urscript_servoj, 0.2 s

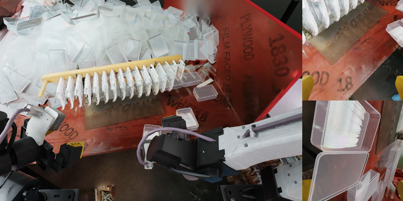R joints 77 86 33 -13 43 -36, 175 -68 45, 73 14 -67, 65 16 74, 94. L joints -22 5 22 -53 11 8, 142 221 131, 67 -47 -58, -58 -82 0, 93. Camera -90 6 554, 64 -2 -77, -3 -100 1
servoj([1.3393, 1.4931, 0.5706, -0.2190, 0.7570, -0.6258]) # right
rq_move(0) # right
servoj([-0.3791, 0.0848, 0.3800, -0.9283, 0.1973, 0.1398]) # left
rq_move(2) # left

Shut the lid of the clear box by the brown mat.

servoj([1.3090, 1.3769, 0.5722, -0.2160, 0.6902, -0.8225]) # right
rq_move(1) # right
rq_move(1) # left
